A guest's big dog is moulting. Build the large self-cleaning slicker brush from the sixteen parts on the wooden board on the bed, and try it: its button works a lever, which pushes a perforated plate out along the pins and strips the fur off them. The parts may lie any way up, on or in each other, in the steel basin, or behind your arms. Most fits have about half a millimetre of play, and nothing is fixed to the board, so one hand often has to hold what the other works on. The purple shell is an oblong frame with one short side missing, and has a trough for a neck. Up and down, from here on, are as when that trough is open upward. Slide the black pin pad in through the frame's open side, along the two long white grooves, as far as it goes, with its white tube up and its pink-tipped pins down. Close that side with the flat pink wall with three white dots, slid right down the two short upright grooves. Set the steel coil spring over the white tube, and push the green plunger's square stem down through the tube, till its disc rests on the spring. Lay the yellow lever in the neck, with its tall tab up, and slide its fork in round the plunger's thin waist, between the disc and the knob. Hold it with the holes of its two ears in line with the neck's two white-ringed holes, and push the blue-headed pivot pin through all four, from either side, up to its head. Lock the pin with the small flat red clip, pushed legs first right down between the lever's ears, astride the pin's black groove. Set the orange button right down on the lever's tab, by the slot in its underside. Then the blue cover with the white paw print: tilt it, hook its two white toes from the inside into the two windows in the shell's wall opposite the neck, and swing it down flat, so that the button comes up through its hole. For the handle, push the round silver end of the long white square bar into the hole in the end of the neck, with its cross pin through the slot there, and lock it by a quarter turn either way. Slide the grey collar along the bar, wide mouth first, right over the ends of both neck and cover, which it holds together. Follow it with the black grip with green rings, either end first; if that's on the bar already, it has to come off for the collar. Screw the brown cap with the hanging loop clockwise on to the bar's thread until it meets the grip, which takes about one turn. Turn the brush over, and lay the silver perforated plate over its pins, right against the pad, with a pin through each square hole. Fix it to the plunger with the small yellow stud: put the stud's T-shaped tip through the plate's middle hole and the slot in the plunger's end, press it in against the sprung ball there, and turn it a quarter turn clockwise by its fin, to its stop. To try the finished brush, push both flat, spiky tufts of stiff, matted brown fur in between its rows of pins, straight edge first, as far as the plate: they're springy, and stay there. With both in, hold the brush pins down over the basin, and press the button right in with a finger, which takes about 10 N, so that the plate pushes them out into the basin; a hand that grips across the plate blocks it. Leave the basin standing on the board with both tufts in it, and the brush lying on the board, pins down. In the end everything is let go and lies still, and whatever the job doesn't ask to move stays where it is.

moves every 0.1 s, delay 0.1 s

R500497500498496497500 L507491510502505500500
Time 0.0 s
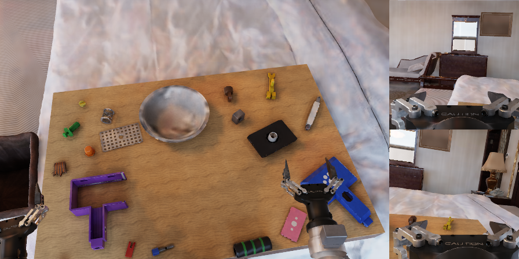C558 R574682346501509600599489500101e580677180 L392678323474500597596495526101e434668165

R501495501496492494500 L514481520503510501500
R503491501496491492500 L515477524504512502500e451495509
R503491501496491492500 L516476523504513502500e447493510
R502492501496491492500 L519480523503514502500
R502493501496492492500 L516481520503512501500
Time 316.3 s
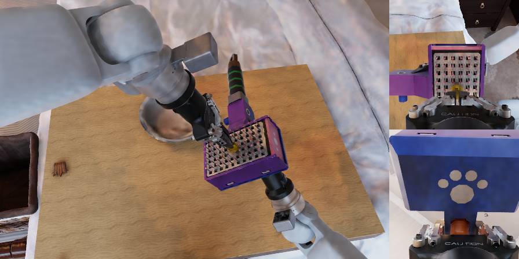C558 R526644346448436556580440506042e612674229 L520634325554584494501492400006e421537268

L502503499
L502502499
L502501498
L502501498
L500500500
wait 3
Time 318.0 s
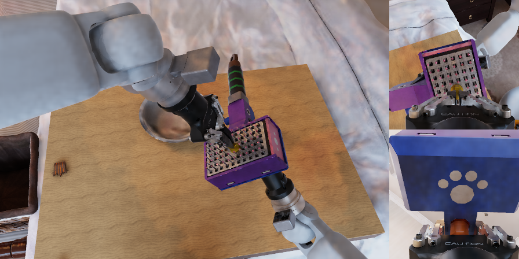C558 R526644347448436556580440506042e612674229 L520634326555584497477511403006e418538269

L501501499511514499495
L501501499511514499495
L501501499510514499495
L501501499510514499495
L501501499511514499495
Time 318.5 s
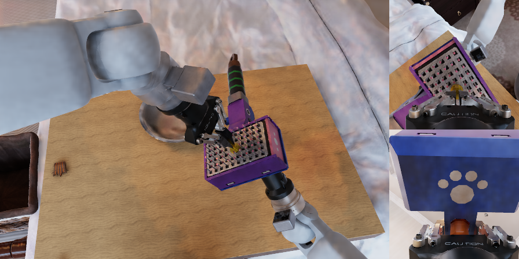C558 R526644347448436556580440506042e612674229 L520634326556583499453530417006e415540269

L501501499511514499495
L501501499511514499495
L501501499511514499495
L501501499510514498495e491507503
L501501499510514498495e490507504
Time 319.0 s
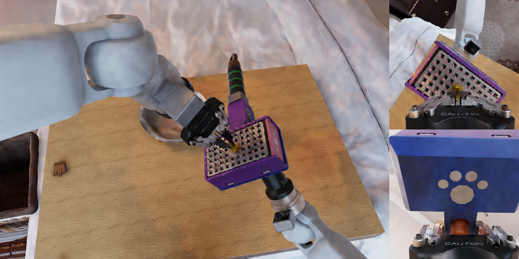C558 R526644347448436556580440506042e612674229 L520634326557582501434546441006e412541269

L501500500510514499495
L501500500511514499495
L501500500511514498495
L501500500511513498495
L501500500511513499495
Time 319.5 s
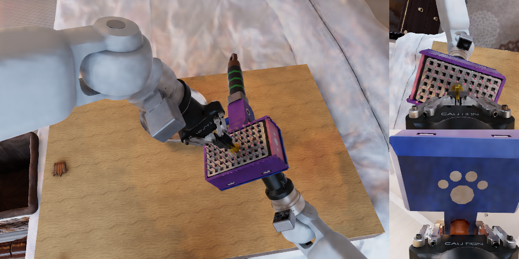C558 R526644346448436556580440506042e612674229 L521634325559581502423557471006e408545271

L501500500510514499495
L501500500510514498495e485516510
L501500500511514498495e482520511
L501500500511514498495
L501500500510514499495
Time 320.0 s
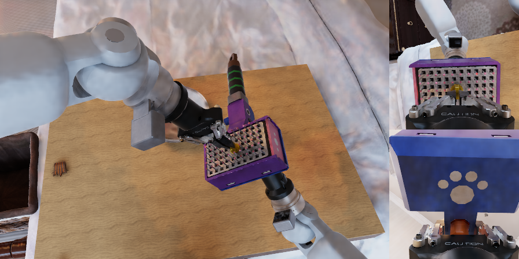C558 R526644346448436556580440506042e612674229 L521634325561579502421561504006e403550273

L501500500510513499495
L500500500500500500495
L500500500500500500495
L500500501503503500495
hold
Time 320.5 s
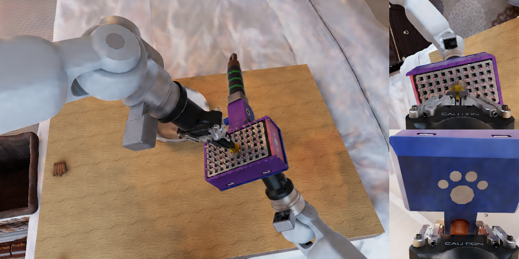C558 R526644346448436556580440506042e612674229 L521634325562579502422561517006e401552274

hold
hold
L500500500500500500514
L500500500500500500509
L500500500500500500506
R501502501
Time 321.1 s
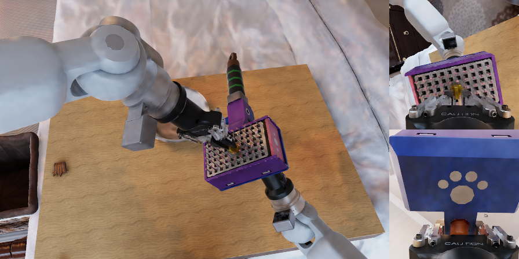C558 R526643346448436556580440506042e612674229 L520634325562579502422561517014e399553273

R501502501
R501502501
R501502501 L486488498499499499500
L472477496498498498500
L468489494496494495500
L470508489493491492500e456534482
L480513489494493494500e466532491
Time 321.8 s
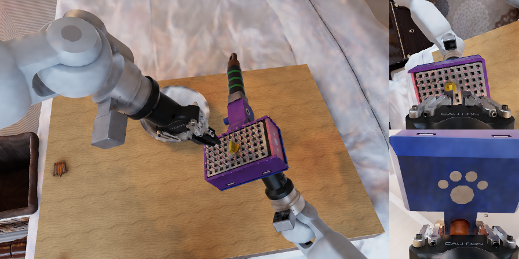C558 R526644346448436556580440506042e612674229 L509630323567575503425566507014e390557266

L482514488493494494540
L479517486492492493540
L480517489493492494540
L481517487493492494530e473536480
L477519487492491493518e470544474
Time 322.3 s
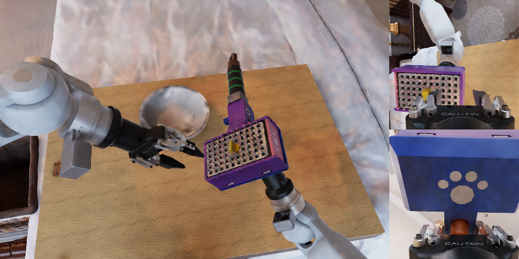C558 R526644346448436556580440506042e612674229 L499638318574567504433574489065e374574257

L480517488493493494509
L481516488493492494500
L477519487492490493500
L481516489493492494500
L481515489493492495500
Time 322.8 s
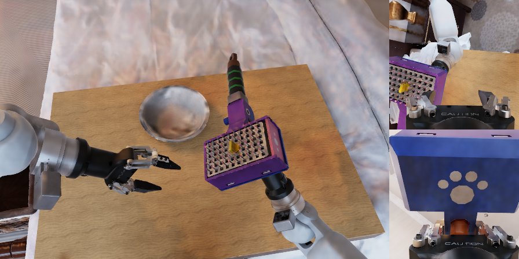C558 R526644346448436556580440506042e612674229 L488647312580559507445578470073e363595243

L477518488492490494500
L482515489493492494500
L482515489493492494500
L477518488491490494500
L482515490493492495500
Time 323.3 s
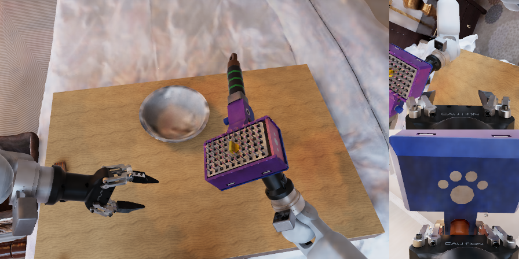C558 R526644346448436556580440506042e612674229 L477656307584553513459577451073e361618224

L482514490493491495500
L477517489491489494500
L482513491493491494500
L481514491493491495500
L476518489492490495500
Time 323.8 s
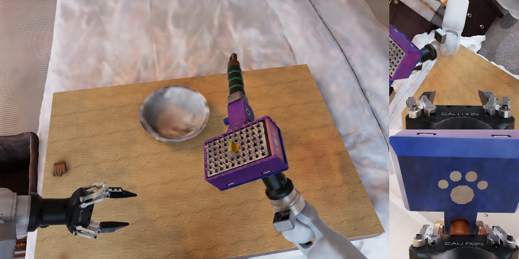C558 R526644346448436556580440506042e612674229 L467663302585548520474572436073e369637203

L480515491493491496500
L480515491493491496500
L476518488491489495500
L480515491492491496500
L480515491493491496500
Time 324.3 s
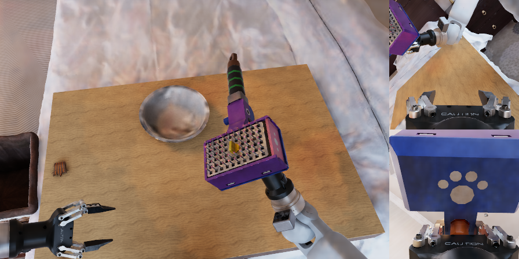C558 R526644346448436556580440506042e612674229 L456672297585545528491564423073e379644186

L476519489491489496500e523502471
L479516490492491496500
L480515490493491497500
L476519488491489496500
L479516490492491497500
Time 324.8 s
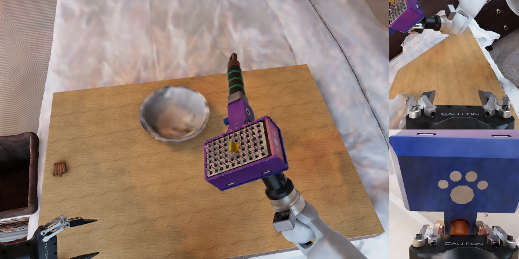C558 R526644346448436556580440506042e612674229 L445681291582545536509552415073e388643175

L478516491493490497500
L476519489491489496500e512485482
L480517489492491497500e507484486
L479517489492491498500
L475519489491488497500
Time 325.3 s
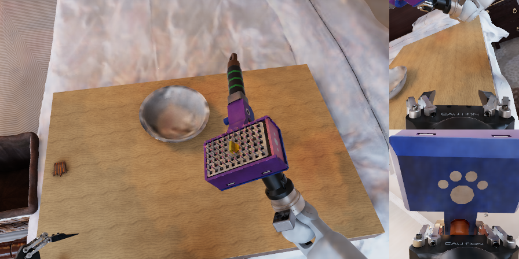C558 R526644346448436556580440506042e612674229 L435689286578546542525539412073e394638167

L478516491493490497500
L479515490493490498500
L475518488491488497500e507487490
L479516490493490498500e504487493
L479517489493491498500
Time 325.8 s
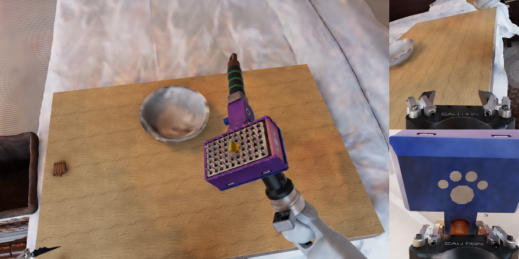C558 R526644346448436556580440506042e612674229 L424697281571549550543526413073e398634161

L476520488491489498500
L479517490493490498500
L480516489493490498500
L476519488492488498500
L479517489493490498500
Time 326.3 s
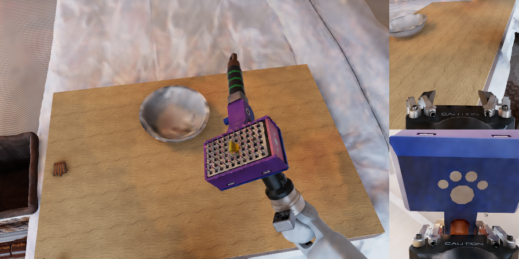C558 R526644346448436556580440506042e612674229 L412706276563555555559513420073e401632158

L483513491494492498500
L485512492495493499500
L486511493495493499500
L489509494496494499500
L491507495497496499500
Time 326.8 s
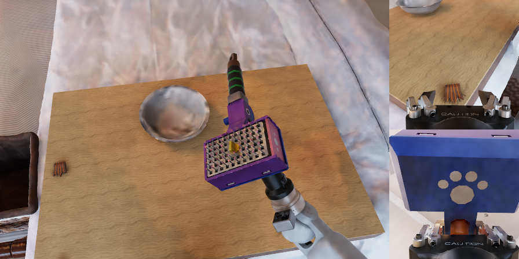C558 R526644346448436556580440506042e612674229 L405712273557559557568505427073e403630157

L494506496498497499500
L495505497498497499500
L495504497498497499500
L494504497498497500500
L494505497498497500500
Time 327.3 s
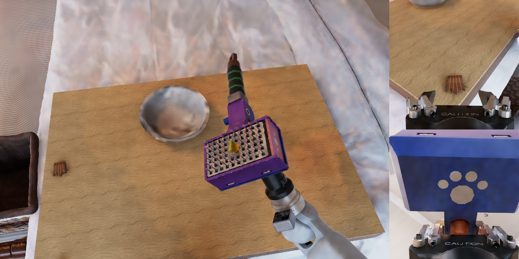C558 R526644346448436556580440506042e612674229 L402714271555561558572502431073e403630157

L495504497
L497503498
L499501499
hold
hold
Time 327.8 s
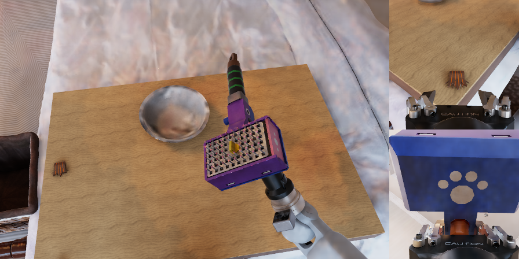C558 R526644346448436556580440506042e612674229 L401715270554561558573501432073e403630157

L505508504500499499483
L510514509500498498483
L509510507500499498488
L507507507
L506508508
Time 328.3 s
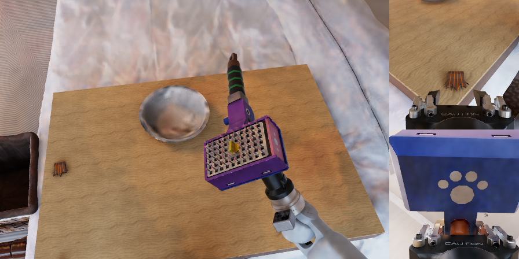C558 R526644346448436556580440506042e612674229 L404720273554560559574500433057e403633158

L508507508
L507505507
L506503506
L505503506
L505503506
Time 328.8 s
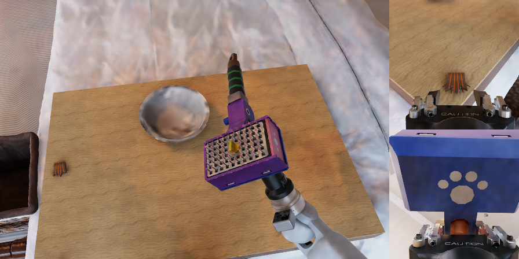C558 R526644346448436556580440506042e612674229 L407722276554560559574499433057e402635159

L504502504
L503502504
L503502504
L502501503
L501500502
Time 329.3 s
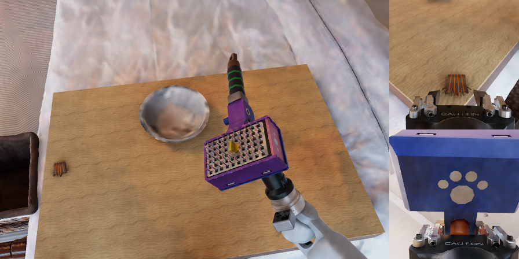C558 R526644346448436556580440506042e612674229 L408723277554560559574499433057e402636160

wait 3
L501503501
L501505501
L500504500
L500501500
L500500501501500500468
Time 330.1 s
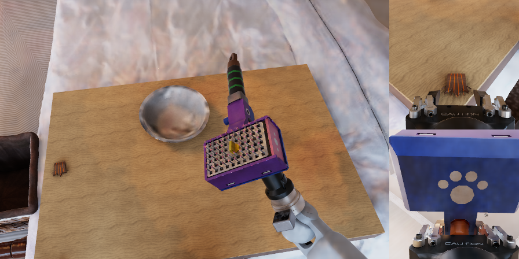C558 R526644346448436556580440506042e612674229 L409725278554560559574499433057e402637160

L500500501501500500468
L500500500500500500478
L499500499500499500487
L499500500500499500487
L500500500500500500487
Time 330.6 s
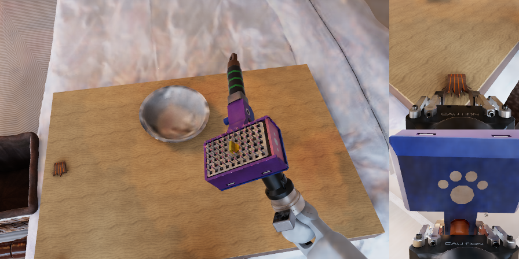C558 R526644346448436556580440506042e612674228 L409725278554560559574500433039e401637160

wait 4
R502503496496505503490 L500486501500501500490
R503506493492509506490 L501471503501502501490
R501506488490509508490 L505466513504507504490
R501505488491509508490e495502479 L510470520505512507490
R500502491495506505490e498501488 L508481515504509505490
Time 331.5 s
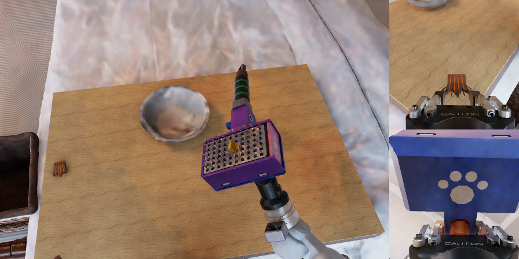C558 R528647344462440571585447501042e610675221 L410714282556561556568506427040e399634161

R499503492495505505490 L508483516504509505490
R502504492492508506490 L511480521505511506490
R499503492494505505490 L510481520505509505490
R498501491495505505490 L510482518505510506490
R501503492493507505490 L512479521506512507490
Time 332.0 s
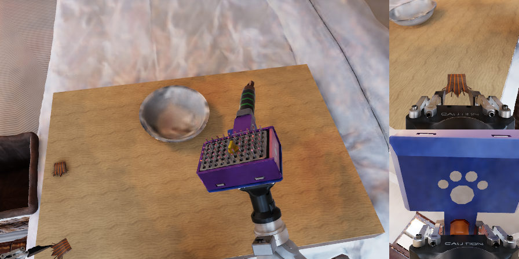C558 R529650342475446581588453496042e607677214 L414706290559562552554517418040e391634167

R499502491495505505490 L511481519505510505490
R499499494498503503490 L512483517505510505490
R499499496498503502490 L514480520506512507490
R499498496498502502490 L513481518506510506490
R498498496 L514481517505509506490
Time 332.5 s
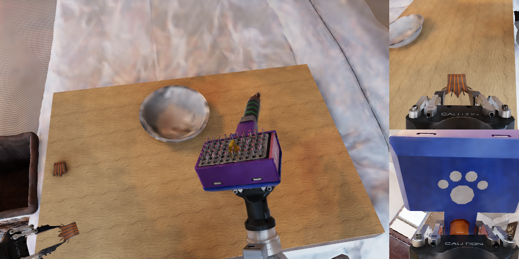C558 R530651340484451586590458493042e603678210 L420696300561564547536530412040e383634176

R499498498 L516479520506511507490
R499498498 L514481517506510505490
R499497498 L515482516505510505490
R499497498 L518480518506511507490
R499498499 L516481516506510506490
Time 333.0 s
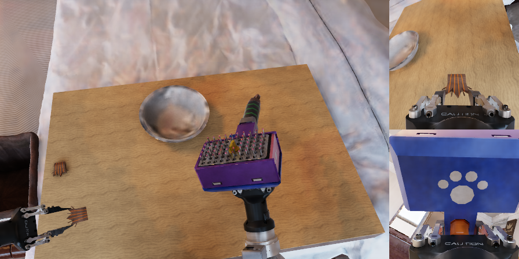C558 R530651339484451586591458493042e603679209 L428687309562567542515542410040e375632186

L516481515505510505490
L518478518506511506490
L517479516506510506490
L517480514506509506490
L520478516506511507490
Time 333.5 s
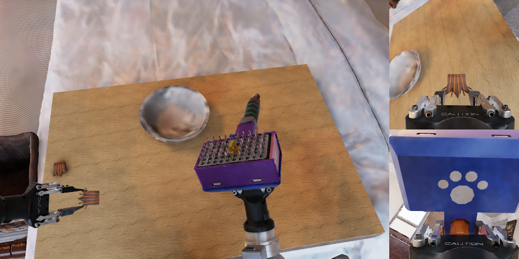C558 R529651339484451586591458493042e603679209 L436677316561569538496551414040e367628200

L519480514505510505490
L519480514506509505490
L521477515507510506490
L519479513506510506490
L520480512505510506490
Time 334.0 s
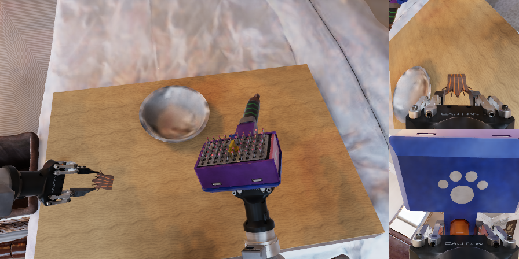C558 R529651339484451586591458493042e603679209 L446667324560572534475557422040e362620216

L523478513506511506490
L521479512506510505490
L521480511506509505490
L524478511506510506490
L522480509505510505490
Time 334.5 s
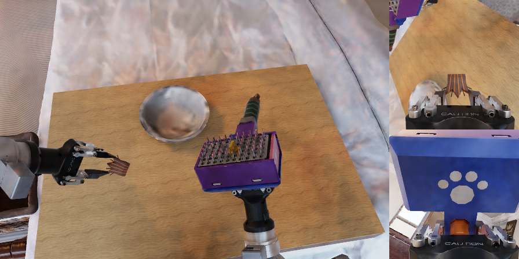C558 R529651339484451586591458493042e603679209 L457657329558576531456561434040e361609232

L522480509506510505490
L525479511506511506490
L522480509506510506490
L522481508506509506490
L526479507506511506490
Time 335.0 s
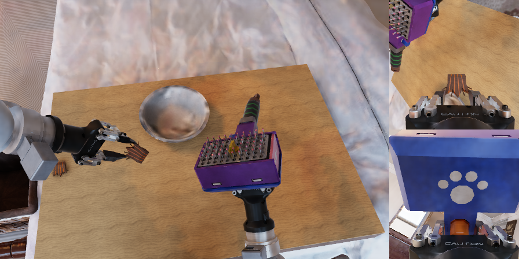C558 R529651339484451586591458493042e603679209 L468648333555579528439561449040e364597248

L523481506505510505490
L523482506505509505490
L527481506506511506490
L524483504505510506490
L523483504505509506490
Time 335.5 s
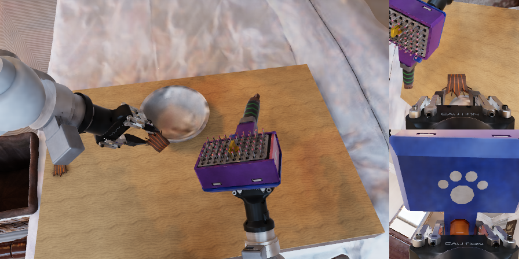C558 R529651339484451586591458493042e603679209 L481639336552581526425558468040e370585261

L527481504506511506490
L523483503505509505490
L523484503505509506490
L527483502506511507490
L523485501506510505490
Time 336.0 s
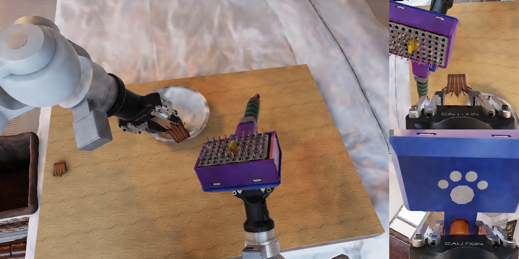C558 R529651339484451586591458493042e603679209 L494631337547584525415551488040e380574270

L519488501505508505490e518480509
L518490500504507505490e519480509
L517490499503507504490
L513492500502505503490
L509494500502503502490
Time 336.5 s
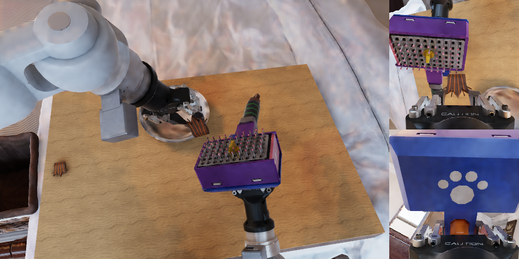C558 R529651339484451586591458493042e603679209 L502627337544586525411545502040e388566276

L508498498501503501490
L507500498501503501490
L508501497501503501490
L508501497501502501490
L505501498
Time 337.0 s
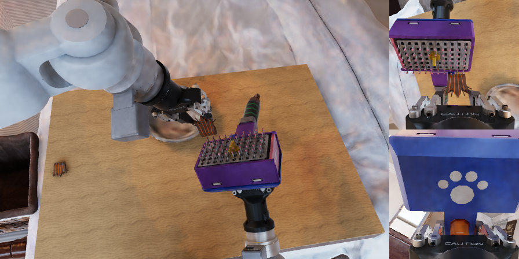C558 R529651339484451586591458493042e603679209 L506626336543587525410543506040e391564277

L503503497
L503504497
L502504497
L501502499
hold
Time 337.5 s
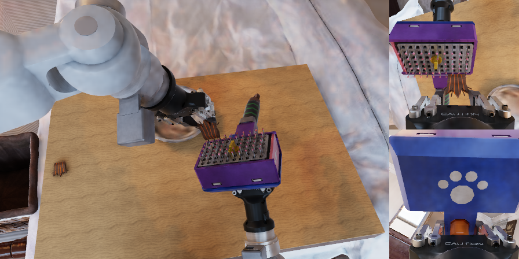C558 R529651339484451586591458493042e603679209 L507627335543587525410543507040e392564278

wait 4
L501500500500501501490
hold
L501503499
L501505497
L502505497
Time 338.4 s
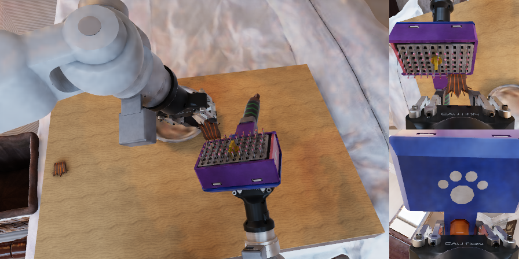C558 R529651339484451586591458493042e603679209 L508628335543587525410542507040e393564279

L502505497
L503506497
L503505496
L503505496
L503506496
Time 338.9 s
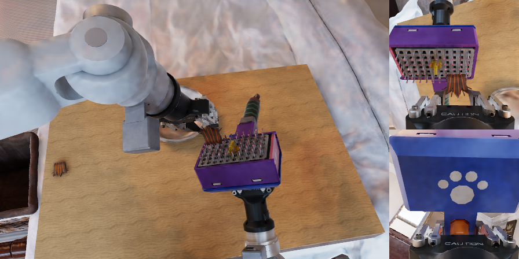C558 R529651339484451586591458493042e603679209 L509630334543587525410542507040e393564279

L502506497
L502506497
L503506497
L502505497
L501503498
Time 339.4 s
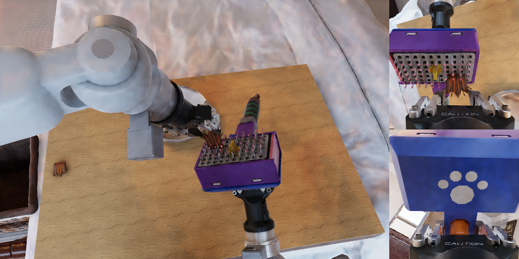C558 R529651339484451586591458493042e603679209 L510633332543587525410542508040e393564280

hold
hold
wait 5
L500501499500500500515
L500501499500500500515
L500500499500500500512
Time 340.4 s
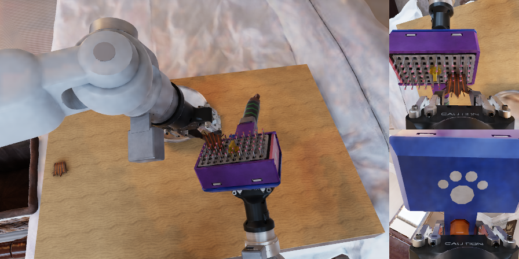C558 R529651339484451586591458493042e603679209 L510634332542587525410542508050e393564279

L500498501
L500498501
L500498501
L500498501
L491488498499498498500
L482479494498496495500
L478490497497493491500
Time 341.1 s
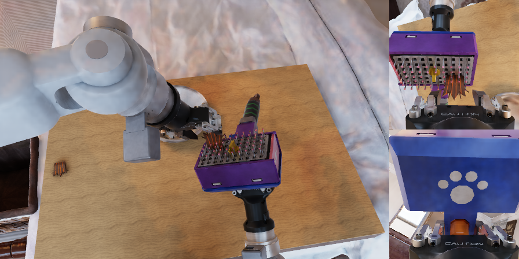C558 R529651339484451586591458493042e603679209 L506629331545586525411545504053e389567276

L479508499495491488500
L478519500494490486520
L478520500495489486520
L479520500494489486514
L480520499494489486500
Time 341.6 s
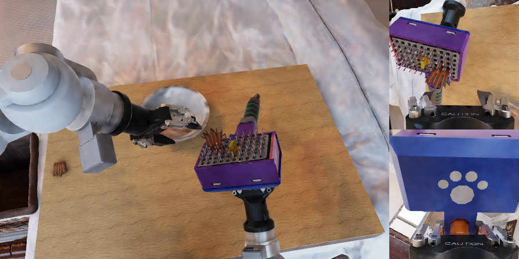C558 R529651339484451586591458493042e603679209 L496635332560575527426565485073e373582263

L479520500495489486500
L479520499496489486500
L479520500495488486500
L480520499495489486500
L480520500496489486500
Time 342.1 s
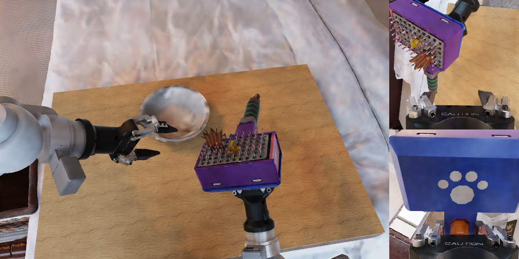C558 R529651339484451586591458493042e603679209 L486643333572560536450580466073e363599246

L480521499496488486500
L480520499496487486500
L480520499496488486500
L480520499496488487500
L479520499496488487500
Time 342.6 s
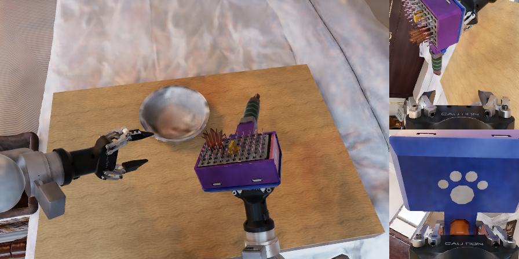C558 R529651339484451586591458493042e603679209 L475651334575543550481587454073e360612228

L480520500496487487500
L480521500496487487500
L482519499496488488500
L484517498496490490500
L488514499497492492500
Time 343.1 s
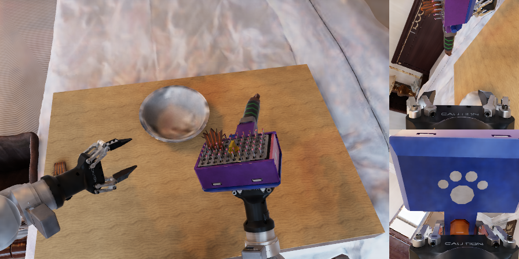C558 R529651339484451586591458493042e603679209 L465659335571529564511585448073e362617215

L493509499498496496500
L494508499499497497500
L493506500499496496500
L493509499498496496500
L494507500499496497500
